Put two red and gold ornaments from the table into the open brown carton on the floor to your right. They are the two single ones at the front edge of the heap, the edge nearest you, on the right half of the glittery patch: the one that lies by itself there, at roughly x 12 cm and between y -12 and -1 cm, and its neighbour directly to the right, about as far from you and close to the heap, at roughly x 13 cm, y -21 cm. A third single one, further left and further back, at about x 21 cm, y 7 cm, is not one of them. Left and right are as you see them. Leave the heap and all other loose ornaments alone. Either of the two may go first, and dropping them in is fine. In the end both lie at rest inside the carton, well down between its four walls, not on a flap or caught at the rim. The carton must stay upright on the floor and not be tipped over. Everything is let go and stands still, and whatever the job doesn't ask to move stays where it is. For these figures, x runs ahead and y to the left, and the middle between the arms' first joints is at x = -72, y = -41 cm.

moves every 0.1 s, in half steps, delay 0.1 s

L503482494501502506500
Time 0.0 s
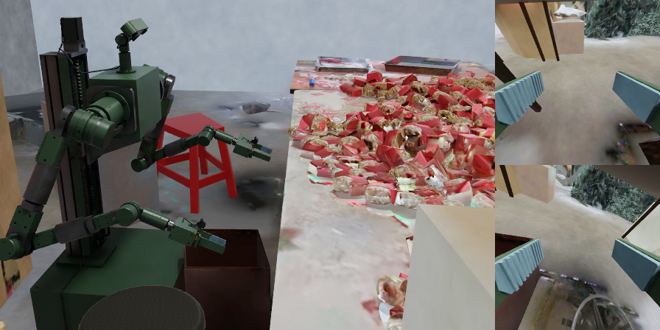C520 R483687583592537491503470405086e336681574 L526683781593535491489503401086e385695799

R498504502 L505468493503504514500
R498504502 L512434485504510522500
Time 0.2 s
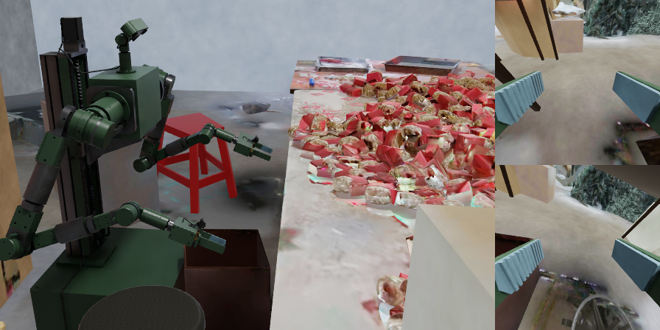C520 R483687583592537491503470405086e336681574 L526680779592538490488502401086e390696801

R498504502 L518410476505514530500
R498504502 L523384471506518534500
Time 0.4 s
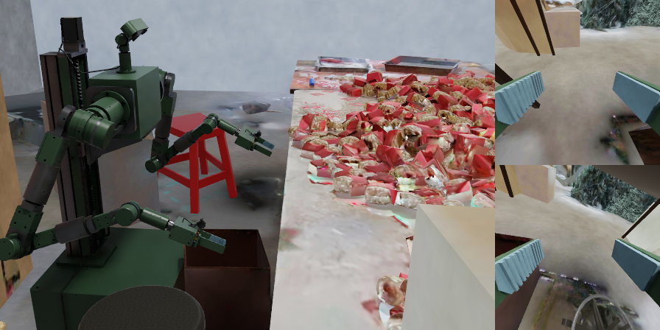C520 R483687583592537491503470405086e336681574 L527674777587547486483502401086e407695805

R500504500 L525372469506518536500
L521362474505518524500
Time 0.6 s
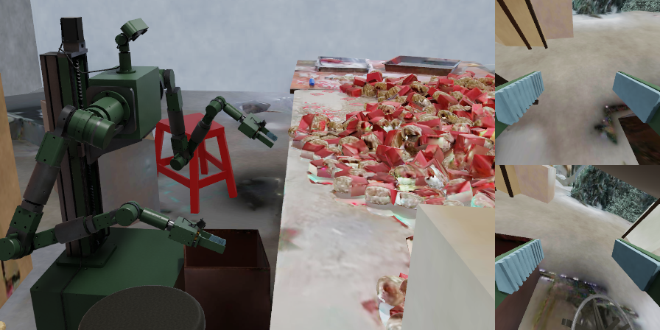C520 R483687583592537491503470405086e336681574 L530662772578559481476500403086e434690808

L518360476504518516500
L512364479503518508500
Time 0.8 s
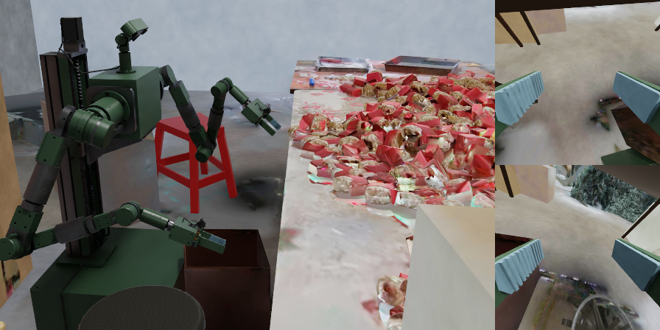C520 R483687583592537491503470405086e336681574 L532648769572566476469499405086e459678807

L510362481502518502500e627364521
L534376480502516502500e599364538
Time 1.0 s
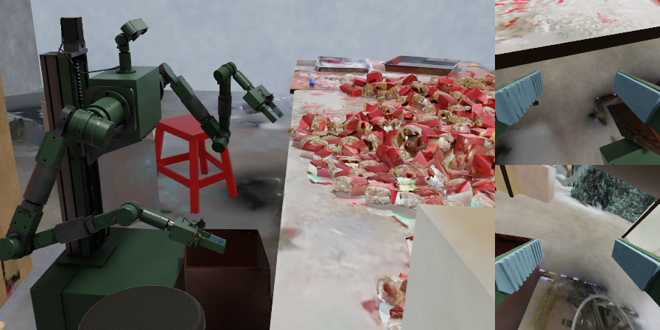C520 R483687583592537491503470405086e336681574 L533634766568567471462499408086e475664807

L560388482504516502500
L594428480500520500500
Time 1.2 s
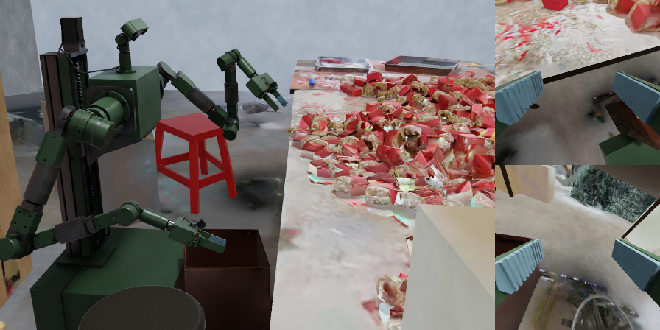C520 R483687583592537491503470405086e336681574 L537621763565569468456500410086e484651810

L619464481498522496500e517454526
L627496487498518496500e506474523
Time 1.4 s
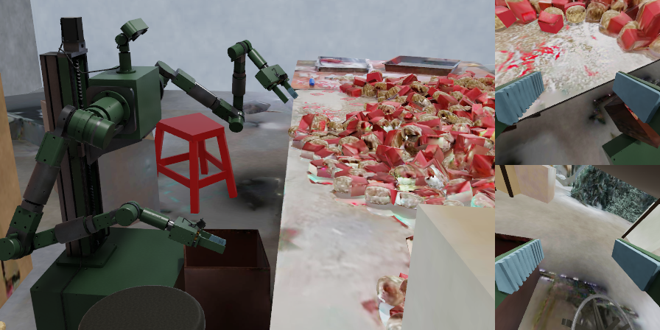C520 R483687583592537491503470405086e336681574 L549614760563568462448500414086e489644810

L628506491498514496500
L629512488496512496500
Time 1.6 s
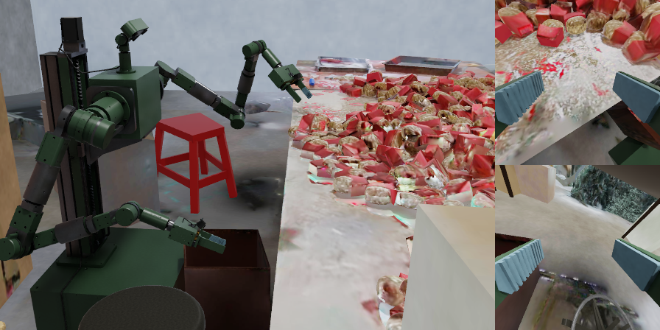C520 R483687583592537491503470405086e336681574 L559614758562567458444500417086e489641812

L629510488496514496500
L628510489498514498500
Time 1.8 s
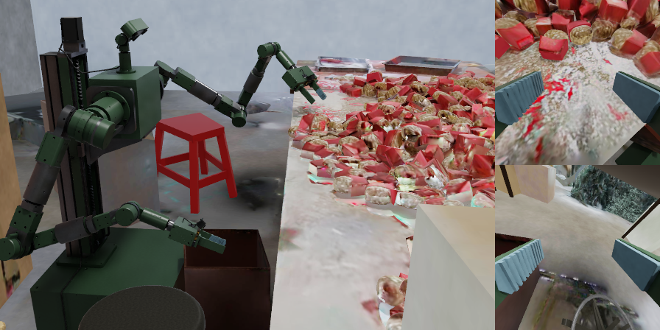C520 R483687583592537491503470405086e336681574 L577615756560564453438500421086e492637810

L625508487498512498500
L605506489498510496500
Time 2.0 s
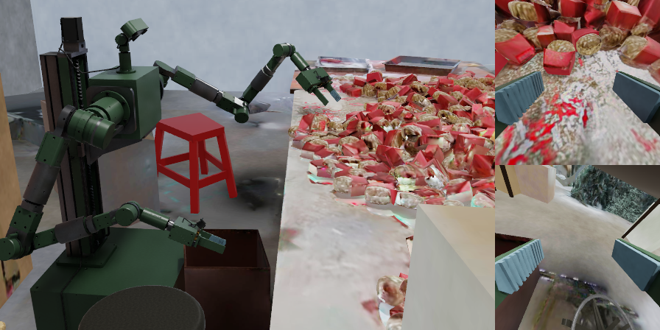C520 R483687583592537491503470405086e336681574 L587616755559564450435500424086e494633808

L588504491498510498500
L560504496498506500500
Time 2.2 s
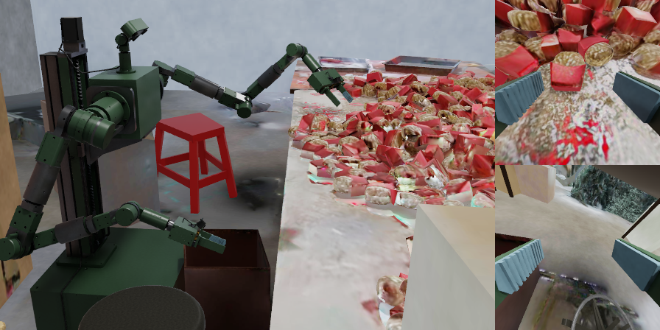C520 R483687583592537491503470405086e336681574 L601617753557562446431501428086e497626804

L536502498498504500500
L516504502
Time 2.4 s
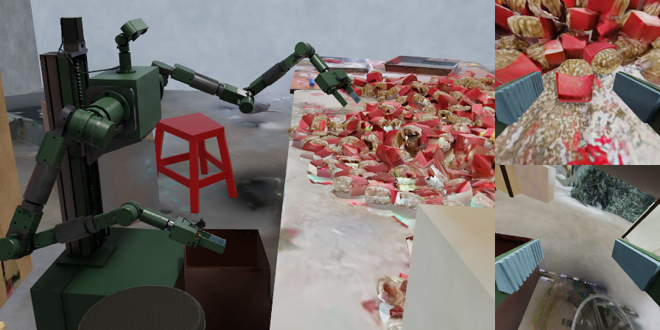C520 R483687583592537491503470405086e336681574 L607617752556562445430501429086e499621802

L503502506
L499504506
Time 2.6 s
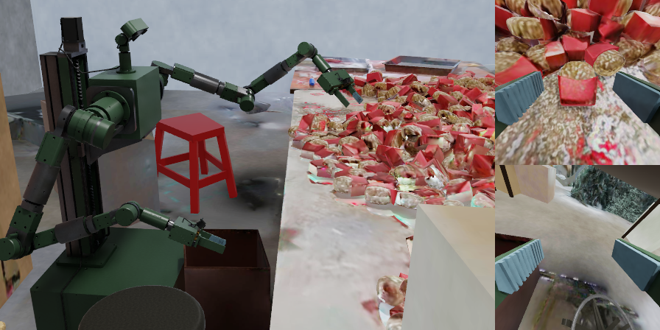C520 R483687583592537491503470405086e336681574 L608617751556561444429500430086e500619801

L499506506
L499506506
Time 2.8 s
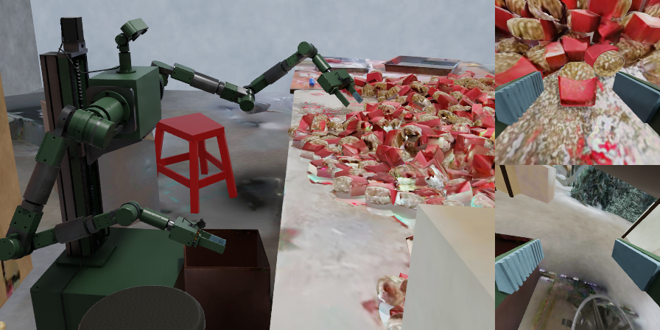C520 R483687583592537491503470405086e336681574 L608617751556561444429500430086e500619801

L499504506
L498504504
hold
L504516498
L510528495
L511538491
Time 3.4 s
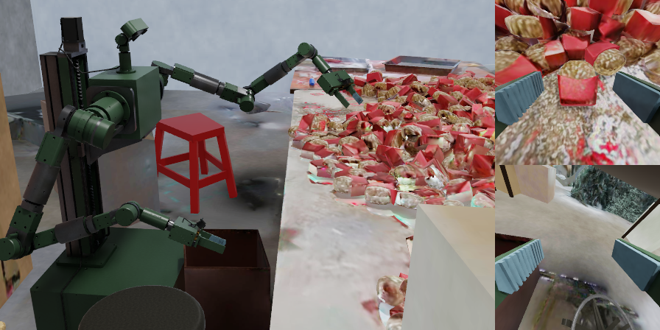C520 R483687583592537491503470405086e336681574 L609619751556561444429500430086e499620801

L513544489
L513538487
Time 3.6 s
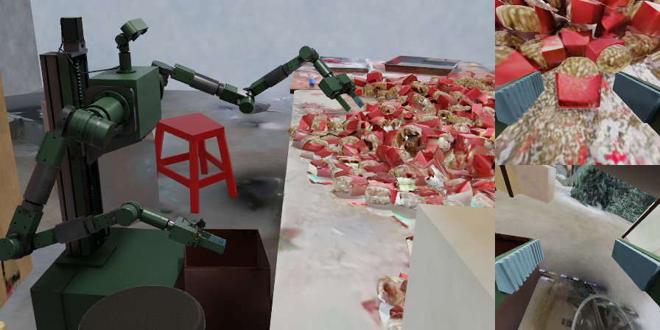C520 R483687583592537491503470405086e336681574 L609621751556561444429500430086e499621801

L513530489
L513522487
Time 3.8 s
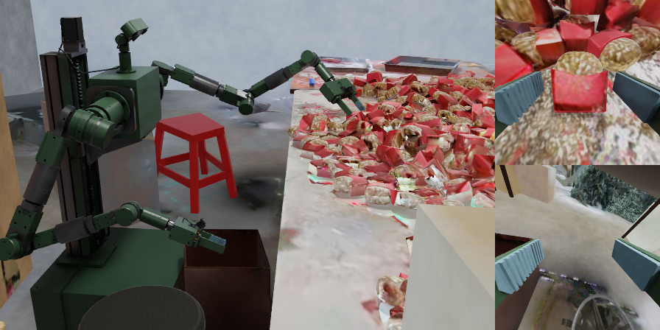C520 R483687583592537491503470405086e336681574 L611626749556561444429500430086e499622800

L514518484
L512510485
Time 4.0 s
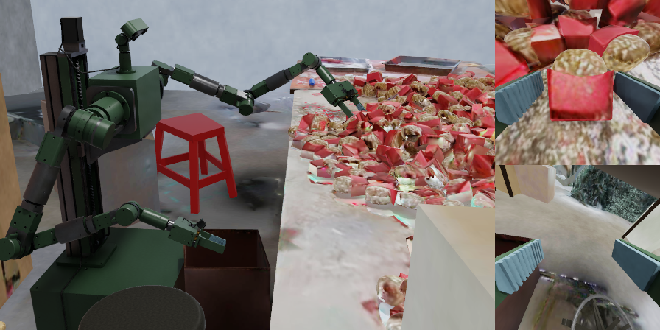C520 R483687583592537491503470405086e336681574 L613629748555562444429500430086e499623798

L511504489
L505502493500498498460
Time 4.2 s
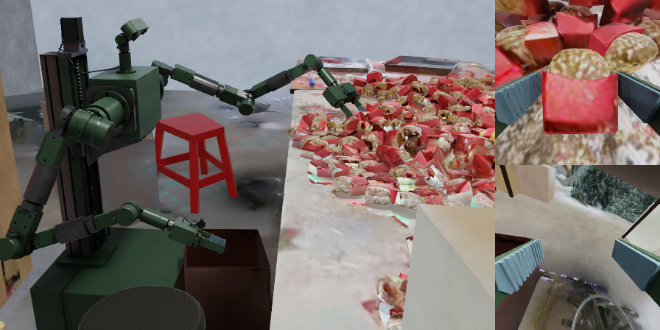C520 R483687583592537491503470405086e336681574 L614630746555562444429500430086e500622797

L502500498500498498460e499506492
L500502500500500500460
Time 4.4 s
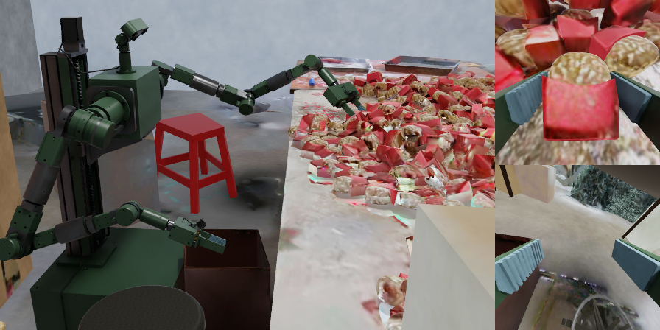C520 R483687583592537491503470405086e336681574 L615629746556561444429501429071e500622796

L500502500500500500460
L500500500500500500460
